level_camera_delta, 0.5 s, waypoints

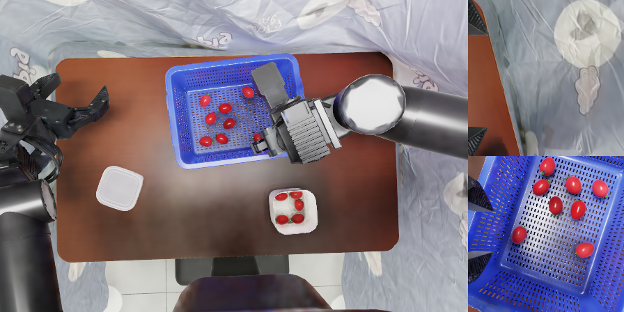R 107 645 52, -4 100 0, 91 4 42, 51. L -323 626 193, 19 60 78, 97 2 -26, 103. Camera 788, 3 100 2, 100 -3 0

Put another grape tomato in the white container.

R491593514499554496501
